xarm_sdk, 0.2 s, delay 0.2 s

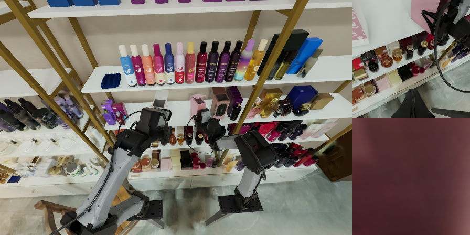R 471 -94 69, 95 28 -11, 29 -96 1, 51. L 262 99 216, 63 -40 -67, -45 -89 10, 0. Camera -124 72 735, 66 -3 -75, -6 -100 -2
right.set_servo_cartesian([470.7, -93.7, 69.3, 174.7, -83.7, 21.8])
right.set_gripper_position(444)
left.set_servo_cartesian([261.7, 99.4, 216.4, 171.3, -47.6, -20.4])
left.set_gripper_position(0)

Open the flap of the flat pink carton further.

right.set_servo_cartesian([425.6, -103.2, 108.8, 18.8, -89.1, 178.7])
right.set_gripper_position(331)
left.set_servo_cartesian([264.5, 31.9, 232.4, 169.6, -58.6, -26.7])
